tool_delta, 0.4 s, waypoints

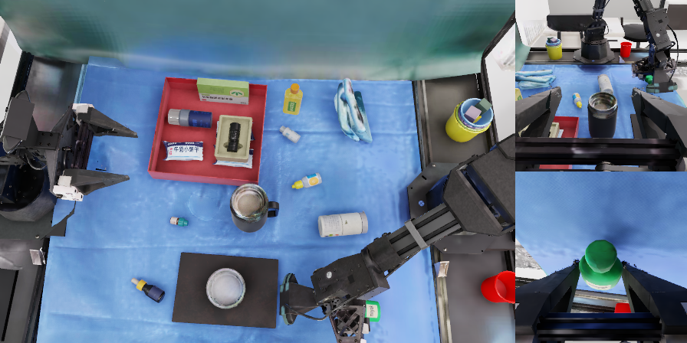R 217 902 45, 48 87 -13, 5 13 99, 38. L -207 641 270, 100 6 -6, -6 1 -100, 69. Camera 942, 1 94 35, 100 -1 0

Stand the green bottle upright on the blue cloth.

R491484497523551486462 L500500500
